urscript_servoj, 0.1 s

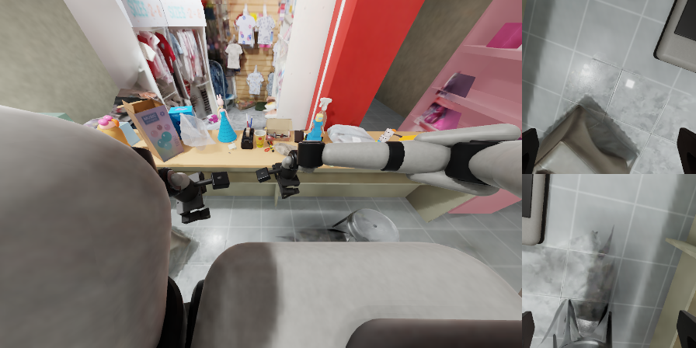R joints -60 39 -75 -120 -4 57 -54, 432 -23 138, 10 12 -99, 97 20 12, 89. L joints -64 104 -82 -149 21 40 -29, 314 233 201, 24 -15 -96, -93 -32 -19, 89. Torso joints 707. Base. Camera 61 60 592, 70 0 -72, 0 -100 0
servoj([-1.0434, 0.6740, -1.3165, -2.0961, -0.0657, 0.9996, -0.9421]) # right
rq_move(2) # right
servoj([-1.1188, 1.8114, -1.4275, -2.6073, 0.3584, 0.6896, -0.5113]) # left
rq_move(3) # left
set_torso([0.707])
set_base([0.000, 0.000, 0.0000])

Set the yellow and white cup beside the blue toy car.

servoj([-1.1249, 0.6136, -1.3661, -2.0266, -0.1012, 0.9219, -1.0664]) # right
servoj([-1.1700, 1.7942, -1.4408, -2.6073, 0.2939, 0.7273, -0.6352]) # left
